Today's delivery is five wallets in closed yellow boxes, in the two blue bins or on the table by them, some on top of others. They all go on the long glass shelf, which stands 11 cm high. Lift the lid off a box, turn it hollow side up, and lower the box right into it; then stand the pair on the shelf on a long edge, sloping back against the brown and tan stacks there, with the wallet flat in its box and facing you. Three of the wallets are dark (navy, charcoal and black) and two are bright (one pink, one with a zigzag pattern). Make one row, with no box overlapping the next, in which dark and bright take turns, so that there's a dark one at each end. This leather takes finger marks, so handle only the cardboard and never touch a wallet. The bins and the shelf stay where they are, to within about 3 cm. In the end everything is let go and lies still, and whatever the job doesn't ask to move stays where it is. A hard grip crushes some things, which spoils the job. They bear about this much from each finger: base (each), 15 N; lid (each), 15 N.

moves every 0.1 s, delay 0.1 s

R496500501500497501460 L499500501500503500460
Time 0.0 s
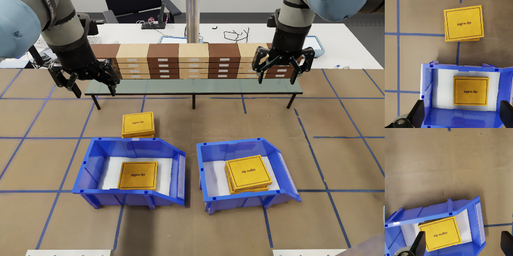C552 R563607374502600493600498494088 L440603356501600506600498506087

R493500503500494502460 L498500502500505499460
R482500507500486504460 L495500505500512498460
R473500511500479506490 L492501508500519497490
R460499516501468509460 L487501513501529495460
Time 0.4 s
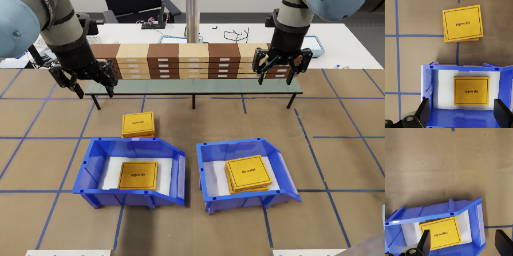C552 R561608375500600493600500501064 L439603356503600506600497500060

R450499519502459511460 L483501516502536494460
R437499523504448514460 L479501521504546493460
R427499526505439516460 L477501524505553492460
R416499529508430518460 L475501528508561491460
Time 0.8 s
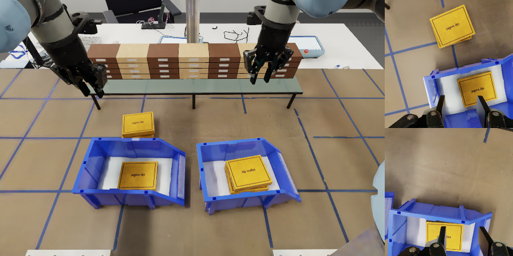C552 R549607380493600493593509536030 L435604360510599506594493468027

R408499531510424520470 L474502531511567490473
R401502532514418521484 L474505534515573490487
R395505532517414522492 L475508536518576489492
R393517531521410522500 L476520538522580490500
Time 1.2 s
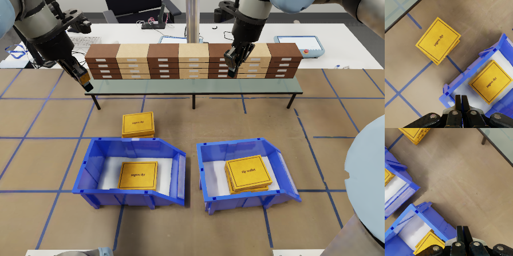C552 R527608388481598494550515585000 L429605368521598506563491423000

R392528529524409523500 L477532540525583490500
R394546527527409522500 L478551541529585491500
R397560524530410522500 L479567542533587492500
R404576520531413520500 L483586541535586493500
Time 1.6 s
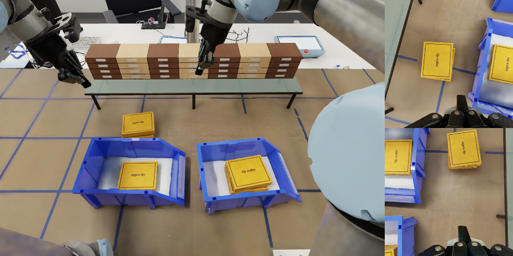C552 R501615395467594493475499597000 L425611376532594506508504400000

R409587517533416519500 L486601540537586494500
R419596512532422517500 L491612537538583495500
R427602508532427516500 L496620535538580497500
R440601503530436513500 L503621529536574498500
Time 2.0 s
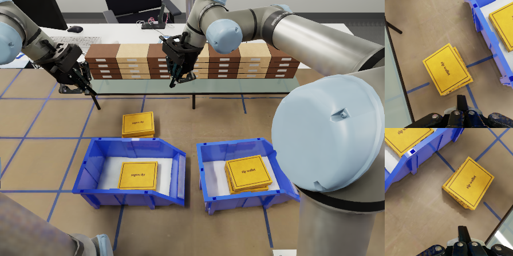C552 R480636400458590492423469555000 L422631384541591508452529417000

R450599499528442511500 L509618524534567500500
R462588496524452508500 L513605518528556501500
R471579495521459506500 L515590513523545502500
R480561495516470504500 L514567508516533502500
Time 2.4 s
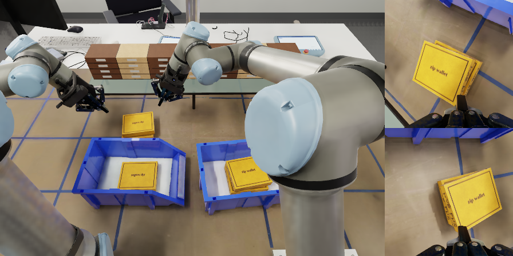C552 R469659400454588492411454506000 L424658390546589508419545463000

R486546495511478503500 L511549505512523501500
R491530496507486501500 L508531503507514501500
R495518497504492501500 L505518502504508500500
R497510498502496500500 L503510501502504500500
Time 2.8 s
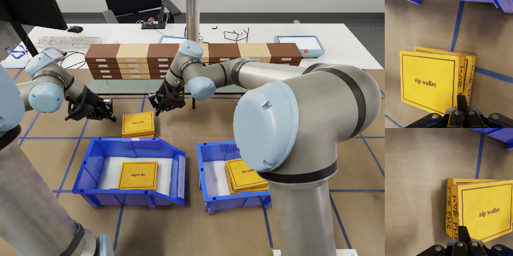C552 R465669399454588492413453487000 L426669391546588508413547483000

R499506499 L502505501
R499504499 L501502500
R500503499
R500502499
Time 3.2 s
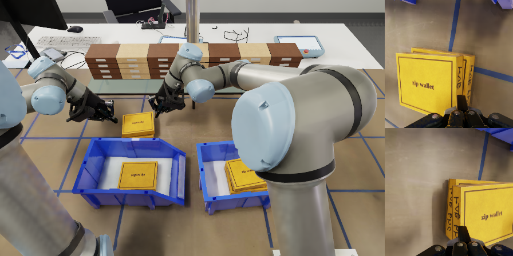C552 R465670399454588492413453485000 L426670392546588508413547484000

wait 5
R500502500 L500503500
R501505500 L500505500
R501509500 L501509500
R502512500 L501512500
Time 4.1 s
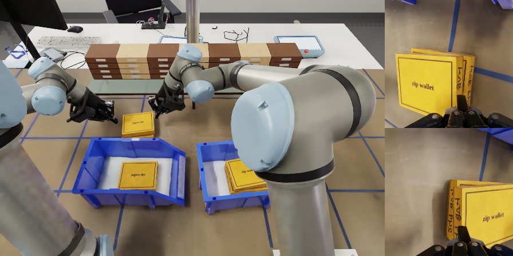C552 R465671398454588492413453485000 L427671392546588508413547485000

R502514500 L501514500
R502512500 L501512500
R501512501 L501513500
R501513501 L500513500
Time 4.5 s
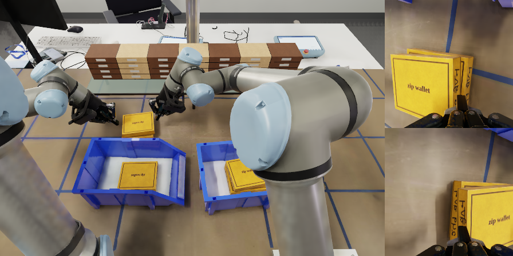C552 R465674398454588492413453485000 L427674392546588508413547485000

R500512501 L500513500
R499510500 L502510501
R497508500 L503508501
R495505499 L506505501
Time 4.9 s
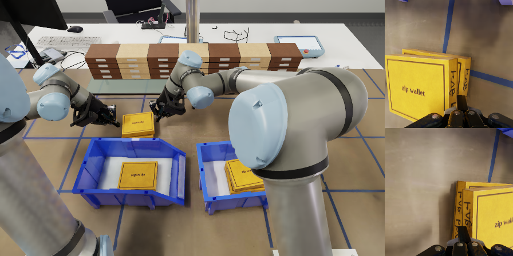C552 R465677398454588492413453485000 L427677392546588508413547485000

R493503499 L507503501
R493501499 L506502501
R495500500 L505501501
R496499501 L503501501
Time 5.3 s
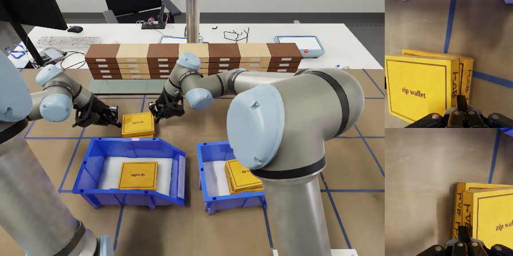C552 R464678398454588492413453485000 L429677392546588508413547485000

R498499501
R499499501
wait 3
R499496500 L500496500
R499493500 L500493500
R499484500 L500484500
R499475500 L500475500
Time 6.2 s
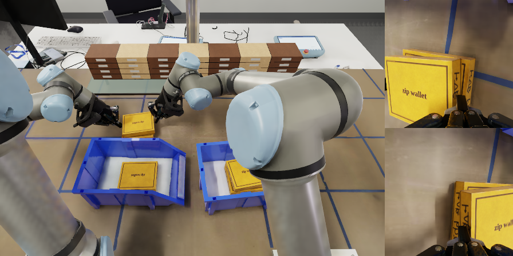C552 R464677398454588492413453485000 L429677392547588508413547484000

R499461500 L500463501
R499452500 L500454500
R499443500 L500444500
R500437499 L501437500
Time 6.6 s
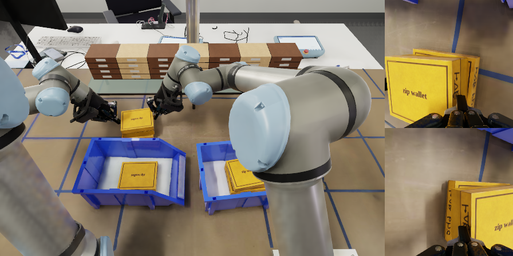C552 R464669398454588492413453485000 L429668392546588508413547484000

R500432499 L501433500
R500430499 L501430500
R505431500 L506431502
R510432501 L511433503501501501500
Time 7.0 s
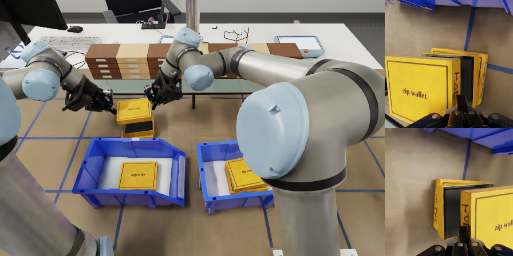C552 R464653398454589492413453485000 L429653392546588508413547484000

R522439503500501501500 L523440505
R531445505 L532446507501502500500
R544456507500502501500 L545457510500503500500
R554465508500503501500 L555466512500503500500
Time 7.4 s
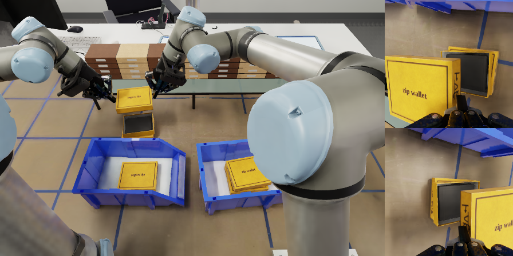C552 R469640399454588492413453486000 L434639393546588508413547486000

R566476510501504500500 L567477514500504500500
R575485510500504500500 L575485516500504500500
R583491512500504500500 L584492518500505500500
R589495513500504500500 L590495520500505500500
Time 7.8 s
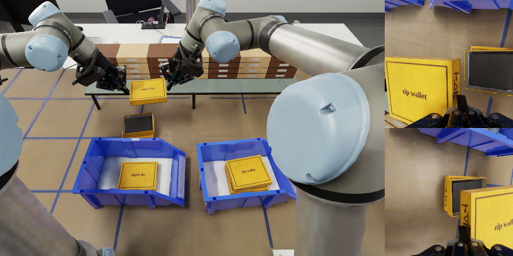C552 R485634402454588494412453488000 L450634396546589506412546488000

R594497513500505501500 L594497521501505499500
R597498514500505502500 L597498522501505498500
R597498514500505506500 L598499522501505494500
R597499514499505509500 L598499522501505491500
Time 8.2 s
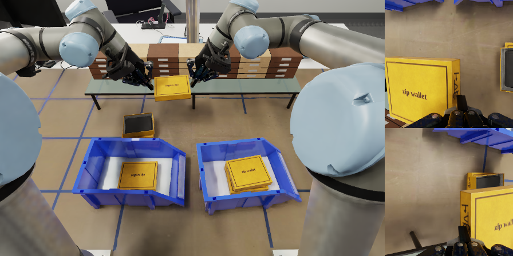C552 R508634405453588496412453492000 L473634401547588504412547492000

R593499514499505514500 L594499521501505486500
R589499513499505518500 L590500520501505482500
R581499512499504521500 L582500518501504479500
R574499511499504523500 L576500517501504477500
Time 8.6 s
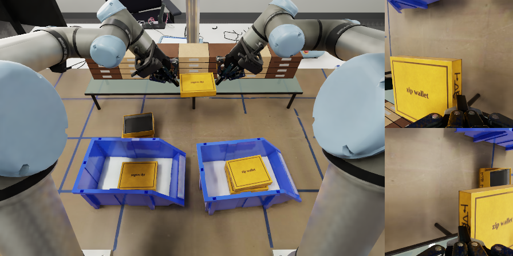C552 R530634409443582497418442496000 L495634406558582503418558496000

R563500509499504522500 L564500515501503478500
R555500508500503521500 L555499513501503479500
R541501506500503517500 L541499510501502483500
R530501504500502514500 L530499507501502487500
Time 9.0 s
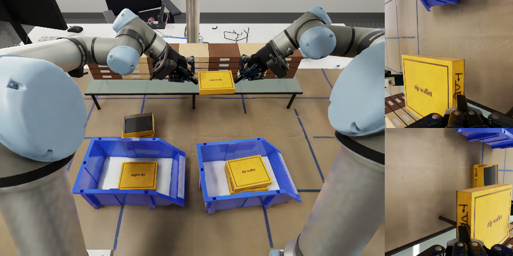C552 R545634411429570498430429498000 L510634410571570501430571498000

R519501502500501509500 L519499505501501491500
R512501501500501506500 L511499503500500495500
R506501500499500503500 L506499502
R504501500 L503499501
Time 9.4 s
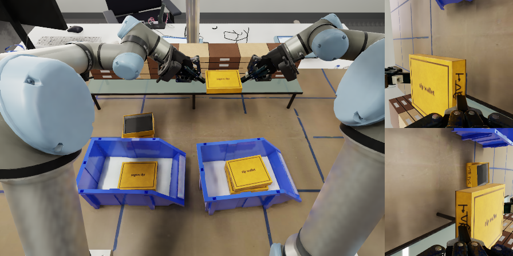C552 R549634412424565499435424498000 L515634411576565501435576499000

R502501499
hold
hold
hold
